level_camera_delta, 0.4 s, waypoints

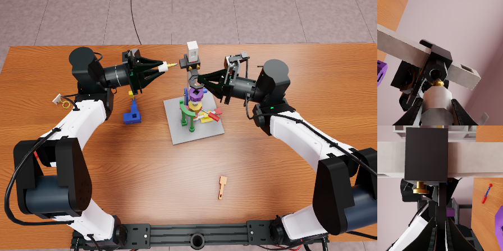R 40 516 346, -96 3 27, 3 100 -1, 8. L -77 502 374, 97 -1 24, -11 -90 42, 24. Camera 795, 1 93 38, 100 -1 0

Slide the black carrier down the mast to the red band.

R500497500501501500492 L501505501498500500476
